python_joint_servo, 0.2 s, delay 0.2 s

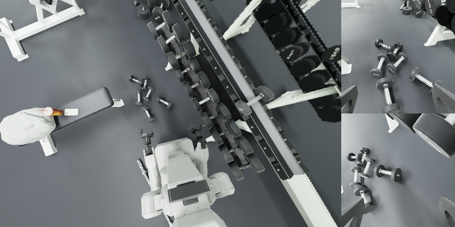R joints 36 10 -8 138 -31 -47 -16, 373 -243 591, 81 -1 -59, -31 -85 -42, 89. L joints -31 3 2 -127 5 26 1, 446 232 584, 94 -4 -34, -3 -100 3, 89. Torso joints -590. Base. Camera 432 28 1708, 9 -6 -99, -23 -97 4
right.servo_j([0.627, 0.179, -0.133, 2.408, -0.541, -0.812, -0.275])
right.gripper.move(0.089)
left.servo_j([-0.544, 0.056, 0.036, -2.214, 0.090, 0.449, 0.021])
left.gripper.move(0.089)
torso.move(-0.590)
base.move(0.000, 0.000, 0.000)

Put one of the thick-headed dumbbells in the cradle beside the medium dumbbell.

base.move(0.020, 0.002, 0.039)
